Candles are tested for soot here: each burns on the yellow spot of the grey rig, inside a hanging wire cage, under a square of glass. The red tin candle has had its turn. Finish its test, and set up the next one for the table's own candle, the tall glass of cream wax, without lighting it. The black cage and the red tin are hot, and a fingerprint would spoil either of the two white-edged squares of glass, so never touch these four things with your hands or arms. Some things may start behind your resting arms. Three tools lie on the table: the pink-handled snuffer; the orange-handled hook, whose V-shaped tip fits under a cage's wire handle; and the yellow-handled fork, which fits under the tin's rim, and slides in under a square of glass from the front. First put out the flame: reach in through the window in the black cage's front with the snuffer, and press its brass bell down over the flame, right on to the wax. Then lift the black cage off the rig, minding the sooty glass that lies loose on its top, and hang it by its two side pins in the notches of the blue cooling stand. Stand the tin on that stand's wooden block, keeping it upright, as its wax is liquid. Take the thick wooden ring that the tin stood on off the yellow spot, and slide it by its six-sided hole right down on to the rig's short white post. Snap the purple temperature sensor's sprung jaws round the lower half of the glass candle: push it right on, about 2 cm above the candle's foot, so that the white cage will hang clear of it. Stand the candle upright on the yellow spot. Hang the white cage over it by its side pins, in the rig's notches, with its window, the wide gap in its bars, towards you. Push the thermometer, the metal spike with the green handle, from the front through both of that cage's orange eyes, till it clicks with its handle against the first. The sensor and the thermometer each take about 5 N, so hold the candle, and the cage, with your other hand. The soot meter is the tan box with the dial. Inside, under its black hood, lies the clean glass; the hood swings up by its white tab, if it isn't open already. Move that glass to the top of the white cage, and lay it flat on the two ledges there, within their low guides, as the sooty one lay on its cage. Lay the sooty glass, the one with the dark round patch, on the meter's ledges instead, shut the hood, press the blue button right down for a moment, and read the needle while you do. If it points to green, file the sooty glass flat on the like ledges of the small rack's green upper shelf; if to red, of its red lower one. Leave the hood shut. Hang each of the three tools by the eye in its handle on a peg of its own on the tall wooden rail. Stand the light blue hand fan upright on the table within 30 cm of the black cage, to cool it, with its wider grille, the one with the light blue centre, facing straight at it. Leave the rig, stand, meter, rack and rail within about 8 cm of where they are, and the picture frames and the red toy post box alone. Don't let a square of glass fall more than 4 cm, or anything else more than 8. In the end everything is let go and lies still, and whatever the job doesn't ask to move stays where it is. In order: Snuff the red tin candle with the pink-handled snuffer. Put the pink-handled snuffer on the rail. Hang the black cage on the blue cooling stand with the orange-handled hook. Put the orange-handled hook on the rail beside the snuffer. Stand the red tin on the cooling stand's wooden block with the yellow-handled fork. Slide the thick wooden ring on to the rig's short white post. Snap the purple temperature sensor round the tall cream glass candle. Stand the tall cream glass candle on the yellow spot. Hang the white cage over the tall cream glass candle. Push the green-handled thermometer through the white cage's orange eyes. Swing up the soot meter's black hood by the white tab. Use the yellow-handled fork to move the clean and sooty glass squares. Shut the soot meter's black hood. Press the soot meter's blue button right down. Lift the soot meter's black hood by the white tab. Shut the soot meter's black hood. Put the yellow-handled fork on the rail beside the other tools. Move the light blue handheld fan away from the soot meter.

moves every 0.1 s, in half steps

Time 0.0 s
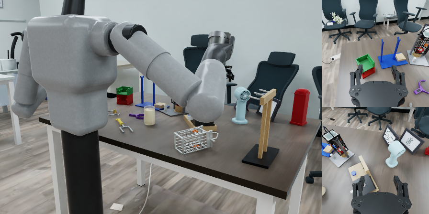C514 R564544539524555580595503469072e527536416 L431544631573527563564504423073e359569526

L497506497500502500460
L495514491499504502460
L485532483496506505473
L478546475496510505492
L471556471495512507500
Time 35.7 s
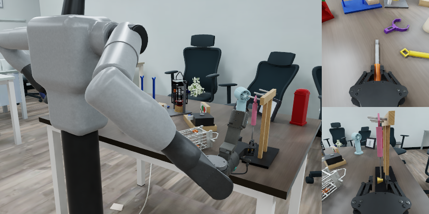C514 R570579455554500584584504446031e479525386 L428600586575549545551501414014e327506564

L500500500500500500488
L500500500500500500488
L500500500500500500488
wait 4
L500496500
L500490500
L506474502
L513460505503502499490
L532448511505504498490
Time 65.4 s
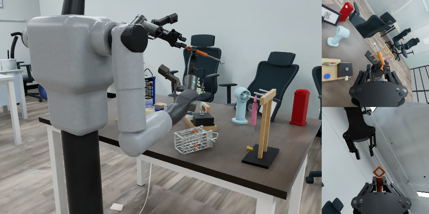C514 R536512552516423562510439422014e481573446 L530508568583532455491428431032e399512588

R529506462514508534490
R532506459512510533490e476498475
R536510456512512533490e488494467
R529514456513510531490
R531522452514512530490
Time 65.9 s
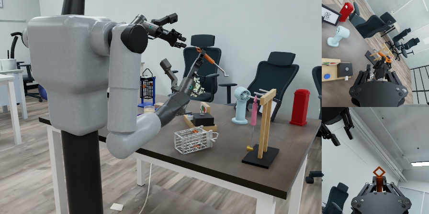C514 R545515541545426550518453414014e474572441 L530508568583532455491428431032e399512588

R534526445514514528490e488494471 Le499488502
R524518463507510518490e516494468 Le499486502
R513520469507508514490
R525528452512512518490
R526530454509512519490e501494477
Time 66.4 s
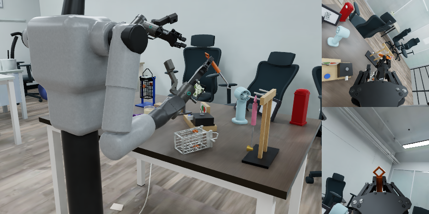C514 R552522529563432536516466407014e470571437 L530508568583532455491428431032e399510589

R526528453510514517490e511494474
R525528452512512518490
R525530456510512517490
R527530451510514517490e503496484
R530534445511516520490e509494480
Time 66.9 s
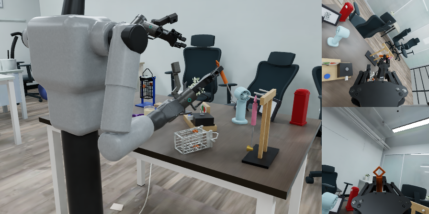C514 R560529516578440520508478403014e470570433 L530508568583532455491428431032e399510589

R522528457508512516490
R523528455510512517490
R530532445513514521490
R525528450510514517490e503496488
R525528450510514517490e510496487
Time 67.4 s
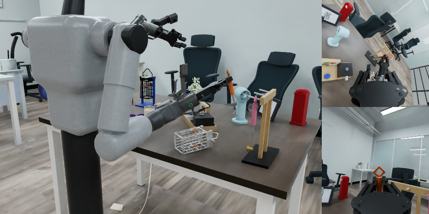C514 R566537503588453505500488401014e468569431 L530508568583532455491428431032e399510589

R527530451512512518490
R525526452510512517490
R525526452508514516490
R524526454509514515490
R522522459507512514490e503500497
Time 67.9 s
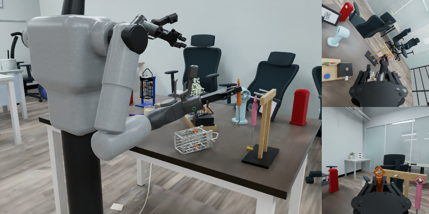C514 R573545492594467492490497401014e466569432 L530508568583532455491428431032e399510589

R514514471507508509490e509500493
R511508479504506506490
R510510480504506506490 Le499490502
R508508482504506506490 Le499490502
R509508484504504506490
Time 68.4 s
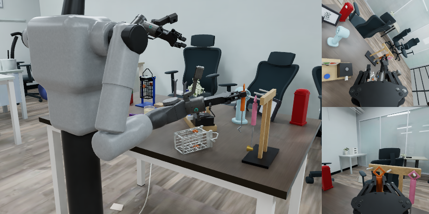C514 R575548486595474486485500401014e466569431 L530508568583532455491428431032e398509589

R508506486503504503490
R506504490503502503490
R506506492502502505490
R505506489502504505490
R504506491
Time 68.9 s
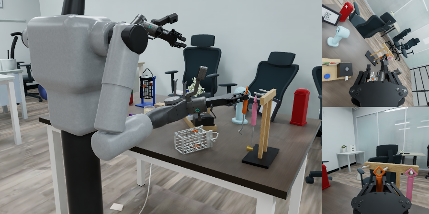C514 R577549484596478483483501402014e466569432 L530508568583532455491428431032e398509589

R502500494e509500495
Re509500493
hold
hold
hold
R503502499
